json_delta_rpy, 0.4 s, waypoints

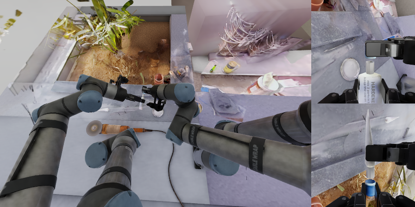R 366 100 221, 38 64 -66, -9 74 67, 17. L 310 120 198, 5 -73 -68, -39 -64 66, 39. Camera 53 6 764, 39 4 -92, 5 -100 -2

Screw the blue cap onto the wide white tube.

{"right": {"position": {"x": -4.8, "y": 0.4, "z": -1.5}, "grip": 0.00}, "left": {"position": {"x": 0.0, "y": 0.0, "z": -0.1}, "grip": 0.00}}
